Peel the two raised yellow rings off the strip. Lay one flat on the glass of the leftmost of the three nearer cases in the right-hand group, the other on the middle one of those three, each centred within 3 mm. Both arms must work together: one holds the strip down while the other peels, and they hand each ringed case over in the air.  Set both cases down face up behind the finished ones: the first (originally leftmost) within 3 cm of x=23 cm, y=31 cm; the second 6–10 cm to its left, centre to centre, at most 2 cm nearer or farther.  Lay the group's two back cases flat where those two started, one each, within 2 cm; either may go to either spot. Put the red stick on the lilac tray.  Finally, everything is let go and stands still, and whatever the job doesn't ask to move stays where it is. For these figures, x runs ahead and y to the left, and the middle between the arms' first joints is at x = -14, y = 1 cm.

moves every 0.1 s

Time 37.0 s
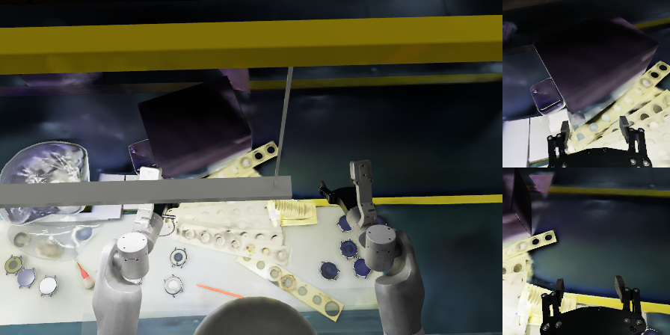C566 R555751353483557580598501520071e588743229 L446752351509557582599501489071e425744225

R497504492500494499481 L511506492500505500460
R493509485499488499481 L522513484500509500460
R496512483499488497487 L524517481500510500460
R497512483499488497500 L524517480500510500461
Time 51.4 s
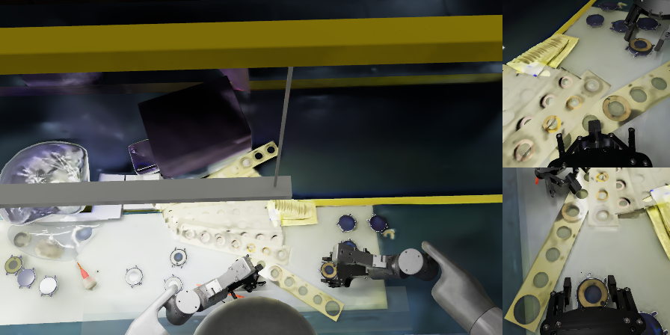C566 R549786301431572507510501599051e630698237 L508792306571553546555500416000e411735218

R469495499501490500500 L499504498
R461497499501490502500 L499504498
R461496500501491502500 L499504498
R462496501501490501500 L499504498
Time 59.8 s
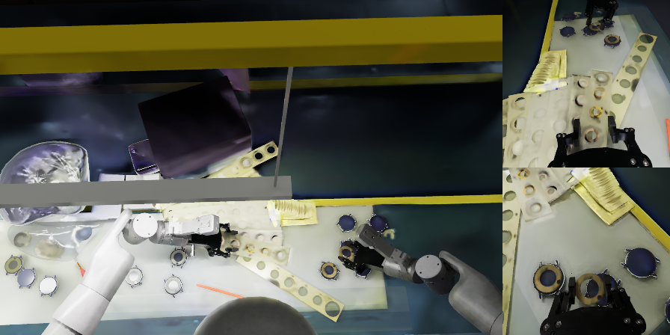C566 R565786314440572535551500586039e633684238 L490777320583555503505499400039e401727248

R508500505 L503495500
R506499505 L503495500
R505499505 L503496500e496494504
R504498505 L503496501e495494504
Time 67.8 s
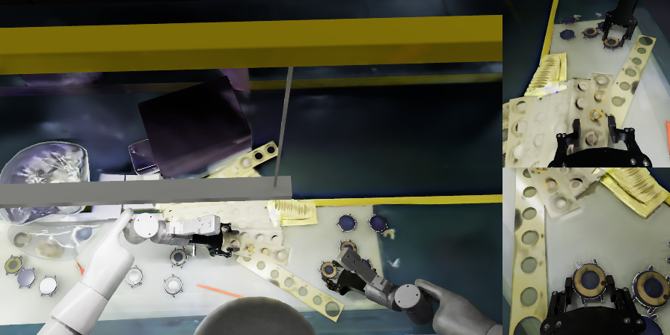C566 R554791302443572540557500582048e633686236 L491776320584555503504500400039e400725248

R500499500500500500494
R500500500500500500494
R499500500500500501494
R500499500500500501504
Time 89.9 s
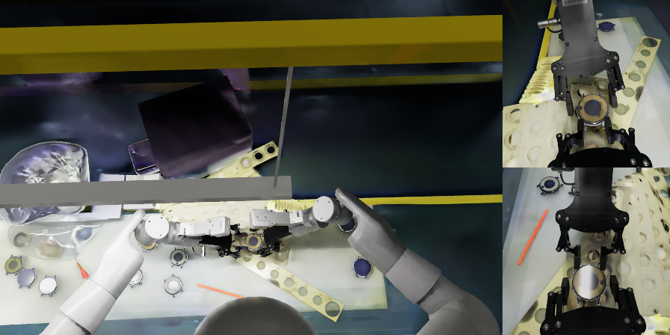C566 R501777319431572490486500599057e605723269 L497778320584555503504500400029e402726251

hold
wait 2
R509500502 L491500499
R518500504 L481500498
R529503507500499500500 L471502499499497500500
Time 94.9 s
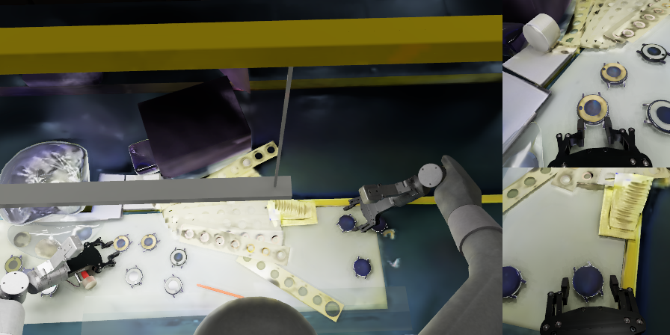C566 R570785337433572480471500596057e612692285 L403792318567555551561500421029e386708228

hold
hold
hold
hold
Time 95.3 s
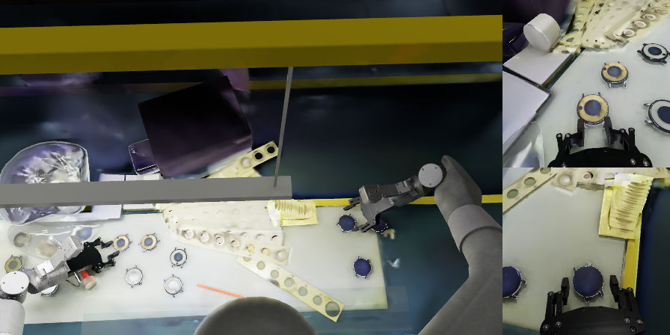C566 R570785337433572480471500596057e611692285 L403792318567555551561500421029e386709228

hold
hold
hold
L500500500500500500514
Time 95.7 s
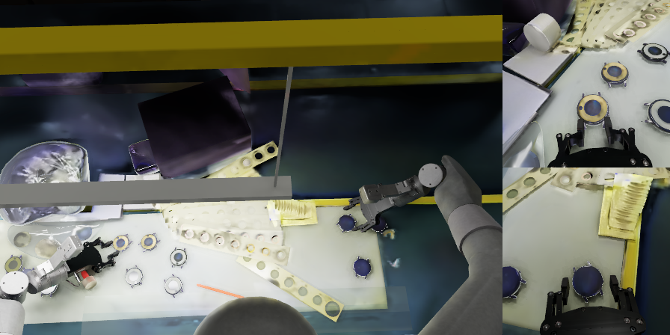C566 R570785337433572480471500596057e611692285 L403792318567555551561500421030e386709228

L500500500500500500511
L500500500500500500507
hold
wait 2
R496505498 L500495500
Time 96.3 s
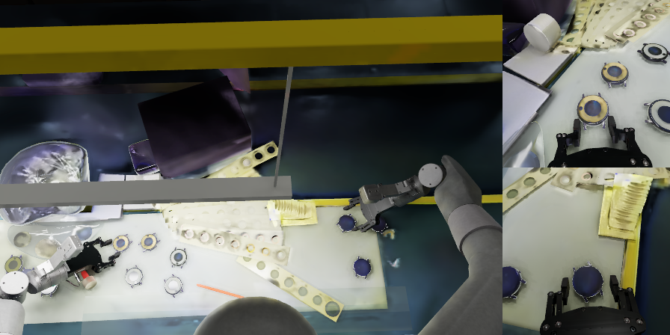C566 R570785337433572480471500596057e611692285 L404791318567554551561500421039e386708228

R493509496 L500491500
R494510494 L498491499
R497508496 L498492499
R499507497 L499492499
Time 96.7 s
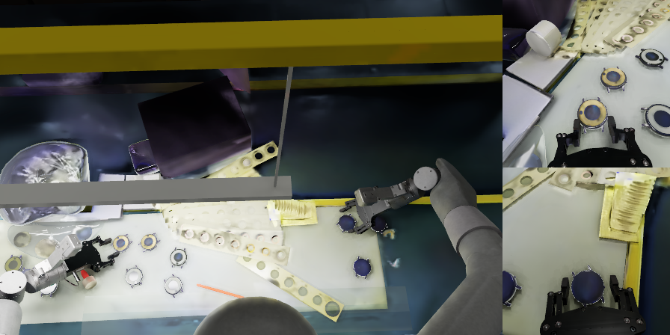C566 R568788337433572480471500596057e611693286 L404788318567554551561500420039e385706227

R500506498 L498492500
R500505498e495498505 L498494499
R500506499e494498506 L498496500
R501506500 L499499500
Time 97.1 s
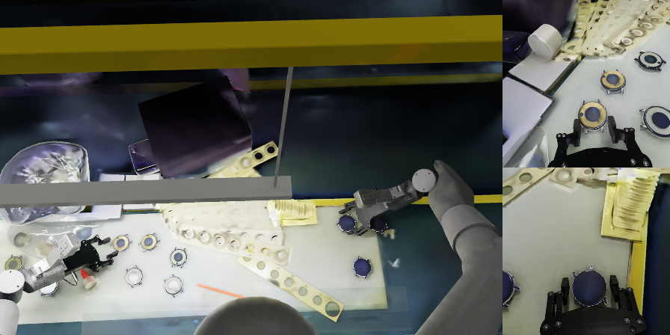C566 R567790336433572480471500596057e609693287 L404786318567554551561500420039e384704226

R500505500
R500504499
R501502499
R501501499500499500494
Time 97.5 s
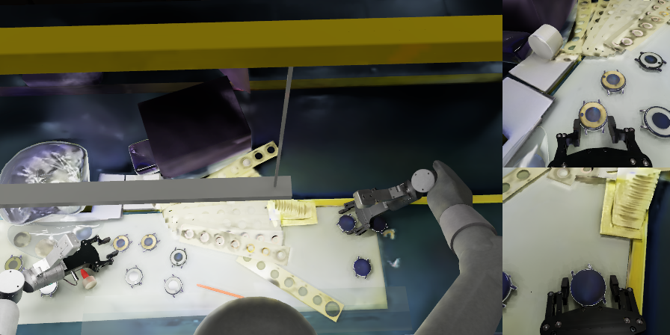C566 R568791336433572480471500596056e608694288 L403786318567554551561500421039e384704226

R500500498500499500494
R500500499500500500489
R500500499500500500489
R501501500500500499489
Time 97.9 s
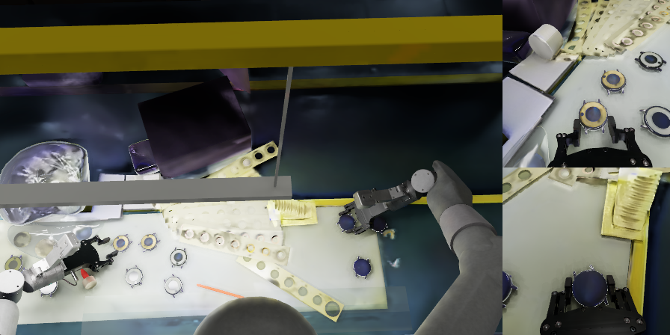C566 R567791336433572480470499595048e608694288 L403786318567554551561500421039e384704226

R501501500500500499489
R501500500500500500494
R501500499499500500494
R501501499499500500494
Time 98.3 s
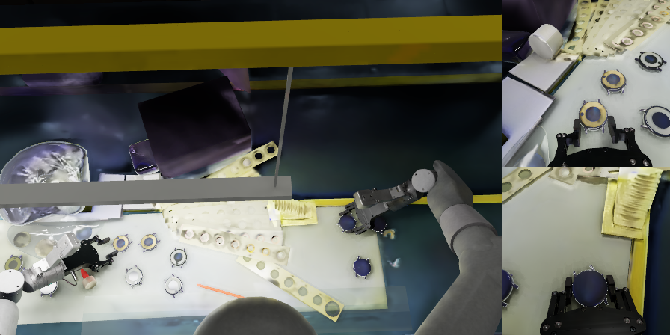C566 R568791336433572479471500596048e608694288 L403786318567554551561500421039e384704226

R499501500500500500504
hold
hold
hold
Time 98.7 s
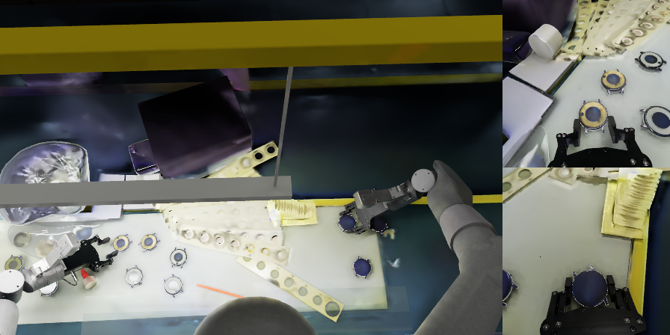C566 R568791336434572480470500596048e609693288 L403786318567554551561500421039e384703226

hold
R499493499 L513493495500503501500
R499485499 L525487490499505502500
R500487501 L519491492499504501500
R499491498 L521498491499507502494
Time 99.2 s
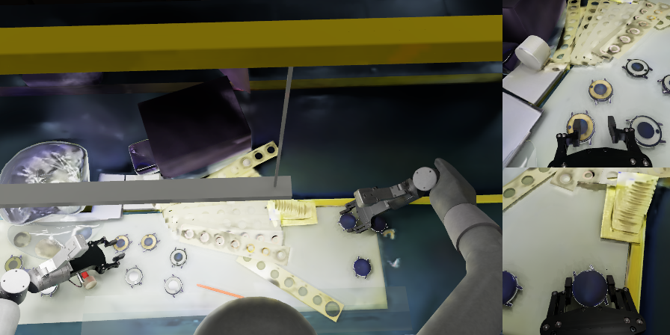C566 R567787336434572480470500596048e611690287 L410783315568556547556501417038e382697225

R497492492 L530501490499510503494
R497491492 L534501488499511503489
R495494487 L534502488499511503489
R493497481e510487492 L535502488499512503490
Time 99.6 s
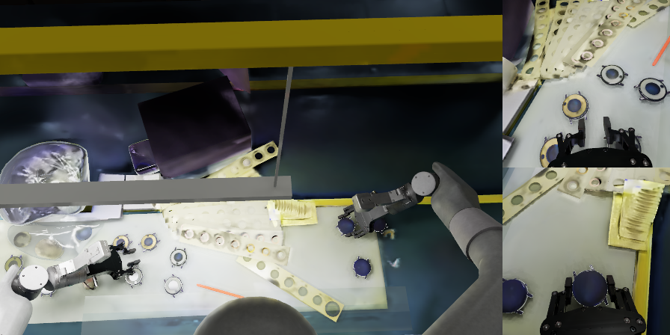C566 R565786331434572480471500596048e614687284 L423784310571561535542503409025e381695225

R493497479e510488492 L534500490499511503494
R493497480 L534500491499511503500
R492497479500499500500 L535500490499511503500
R492498478 L535499491500511502500
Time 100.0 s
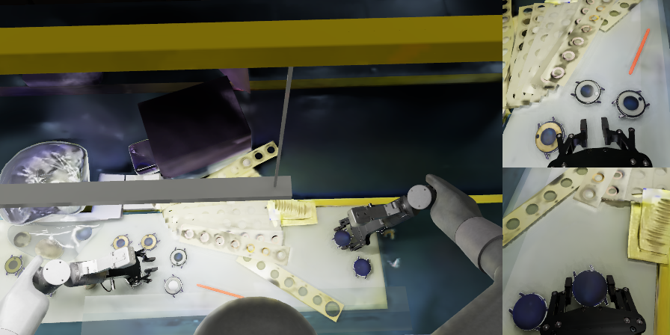C566 R561786322434572479470500595048e618683279 L436784305572566522527503404021e381696226

R491497479 L536500490500511502500
R491498479 L537500490500511502500
R492498480 L536499491500511502500
R492498479e510501485 L536499491499511503500
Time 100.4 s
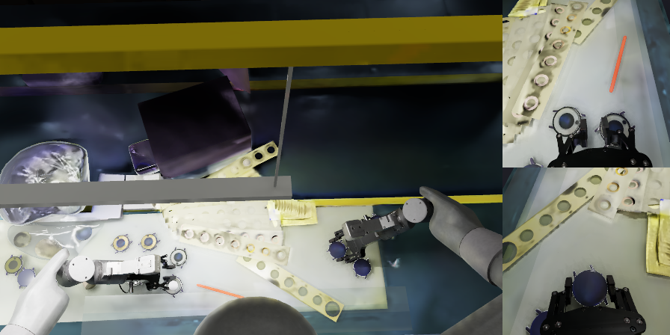C566 R558786314435573479469500595048e622681275 L450785300571570510511503401021e383701228

R492498478e510502484 L537499491499511503500
R491498478 L537498492500511502500
R492499480499499501500 L537499491500511502500
R493500481 L538499491500512502500
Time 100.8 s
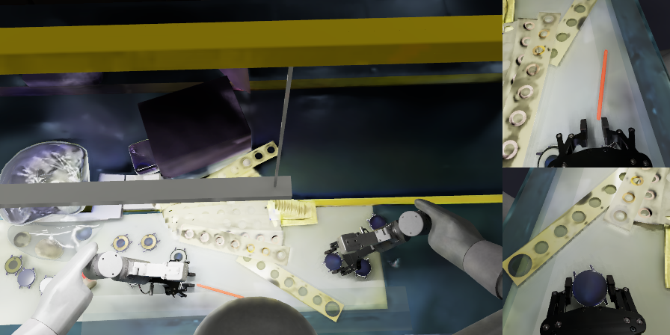C566 R554785306434572478468500595048e625681270 L463786295568574498494502400021e385707231

R494501482 L536499491499511502500
R496503488 L532498493499510501500
R499505496 L528498494500509501500
R500505499 L523499496500507501500
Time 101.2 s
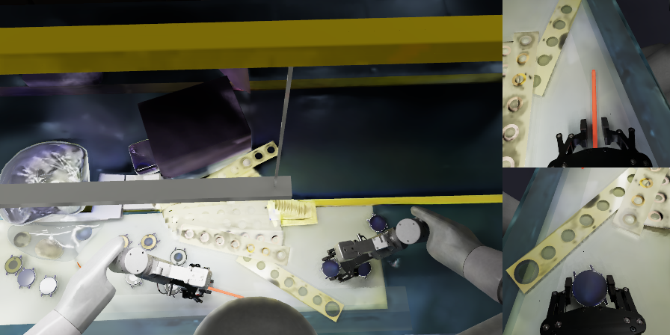C566 R553787302434572478469500595048e625682269 L474786291564576488481500402021e389714236

R500504499 L519499496500505501500
R499503499 L516499497500504500500
R499503499 L513498497500504500500e501500511
R499502499 L510499498500503500500e499497512
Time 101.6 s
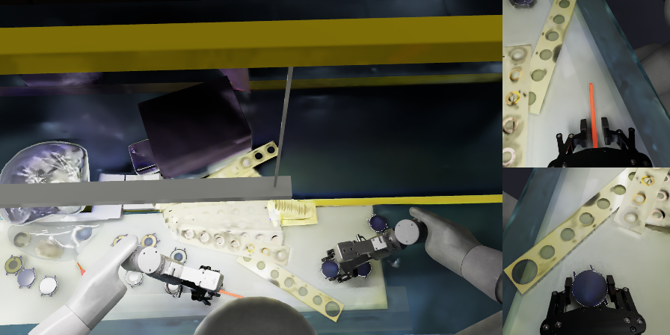C566 R552788302434572478469500595048e625682269 L480786289563576484476500403021e391717239

R500504499 L505499499
R500506499
R500508499
R500507499
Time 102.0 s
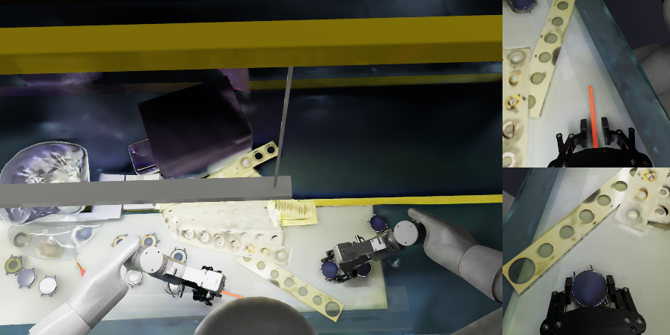C566 R553791302434572478469500595048e624683270 L480786289562576484475500403021e391716240

R500504499
Le498495504
Le498495504
hold
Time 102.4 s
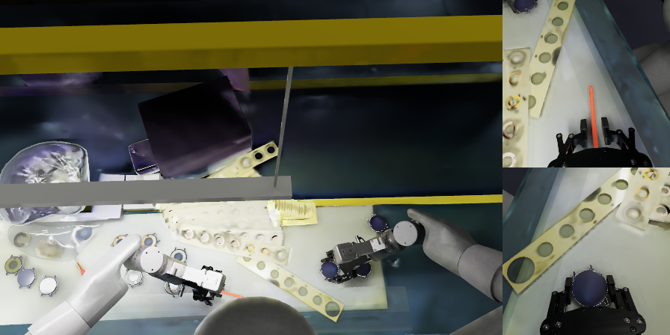C566 R553791302434572478469500595048e624683271 L480786289562576484475500403021e390715241

hold
hold
hold
hold
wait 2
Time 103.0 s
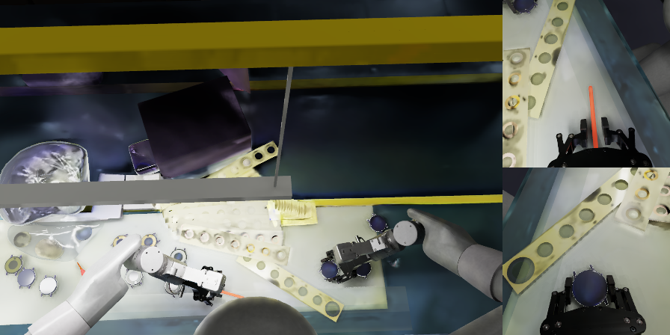C566 R552791302434572478469500595048e624684271 L481786289562576484475500403021e390715241

hold
R500500499500500500514
R500500499500500500508
R500500500500500500505
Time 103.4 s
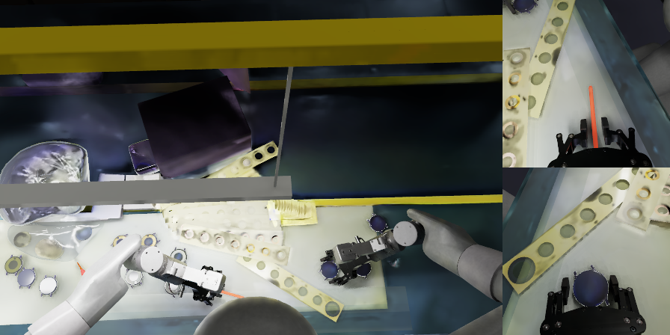C566 R552791302434572478468500595057e624683271 L481786289562576484475500403021e390715241

hold
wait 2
R500490500 L502509500
R500480500 L505517500500502500500
R506482509501506501500 L505517499
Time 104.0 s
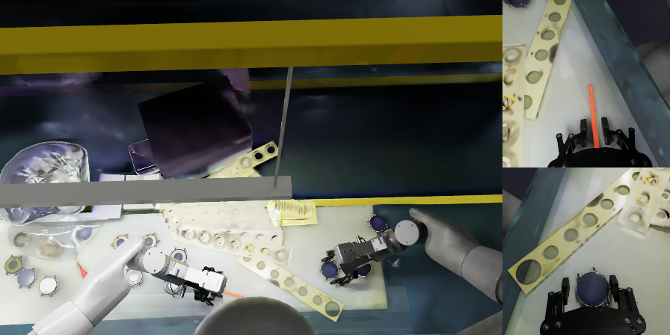C566 R553787302434572478470501595056e625682268 L481790289562577483473500404021e392717242

R513488517501512501500 L503513500
R521494520501516500500 L501507501
R524497523501519500500 L502503500
R526499524500520499500 L502501499500500500494e498497504
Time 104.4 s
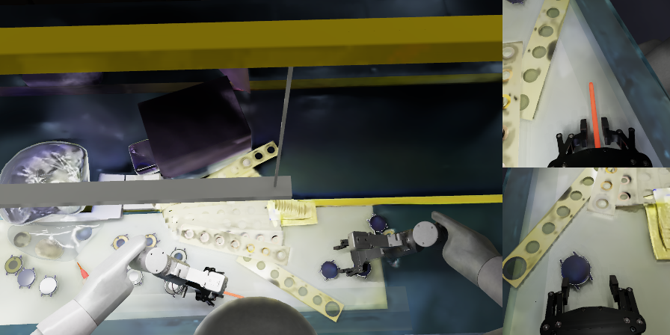C566 R561785309430572495493500600056e629680261 L482793289562576483473500404020e393718242

R526500523500519499500 L503502499500500500494e498496505
R525499523501519500500 L500502500500500501490
R526500523501520500500 L500502500500500500492
R526500523500520500500 L500502500500500500494
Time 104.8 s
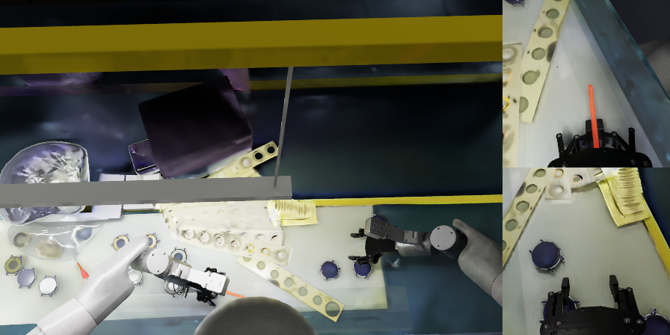C566 R571785319432572515521500598056e631679255 L482793289562576483473501404007e392717244

R526500522500519500500 L500501500500500500495
R526500522500519500500 L500501500500500500495
R526500522500519499500
R524499520500517499500
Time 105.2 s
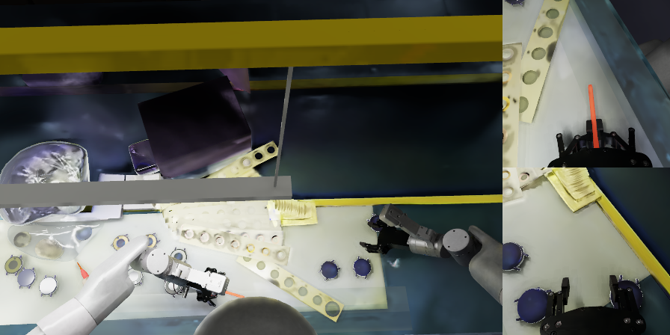C566 R581785327439572532547500588056e632679252 L482793289562576483473501404006e392717244

R519499517500514500500 L500501500500499501504
R516499514501512500500
R510500508501507500500
R507499505500505500500
